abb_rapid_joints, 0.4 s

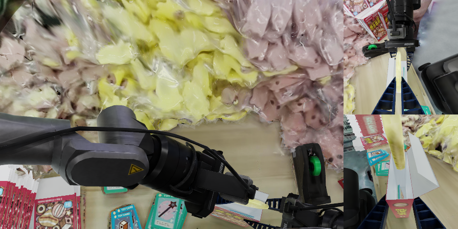R joints 22 -38 -4 -107 80 -64 -1, 230 -177 126, 32 80 -50, 93 -37 -1, 37. L joints -89 48 -91 -114 -70 -24 -43, 250 -113 255, -17 -73 -66, -94 32 -11, 8. Camera 137 14 906, 41 -2 -91, -4 -100 0
T_ROB_R: MoveAbsJ [21.8,-37.9,-4.3,-107.0,80.3,-64.3,-1.4], vmax, fine, tool0;
T_ROB_R: g_MoveTo 36.8;
T_ROB_L: MoveAbsJ [-88.9,47.9,-90.6,-113.6,-69.6,-24.2,-43.1], vmax, fine, tool0;
T_ROB_L: g_MoveTo 7.9;

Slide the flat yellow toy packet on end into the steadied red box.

T_ROB_R: g_MoveTo 33.2;
T_ROB_L: MoveAbsJ [-85.4,47.6,-92.8,-113.7,-72.7,-19.1,-42.3], vmax, fine, tool0;
T_ROB_L: g_MoveTo 0.0;
